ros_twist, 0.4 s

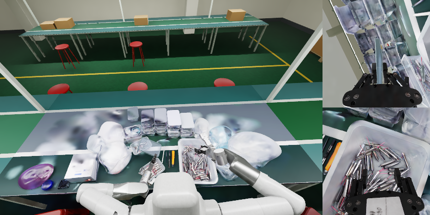R 420 -233 190, 62 23 -75, 35 -94 0, 50. L 396 104 140, 93 -34 -13, 1 36 -93, 10. Camera -68 36 1161, 69 1 -72, -2 -100 -3

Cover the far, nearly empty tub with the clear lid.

right_twist: {linear: {x: 0.000, y: 0.000, z: 0.000}, angular: {x: 0.00, y: 0.00, z: 0.00}}
right_gripper: {position: 0.050}
left_twist: {linear: {x: 0.105, y: 0.046, z: 0.005}, angular: {x: -0.22, y: 0.11, z: 0.69}}
left_gripper: {position: 0.000}
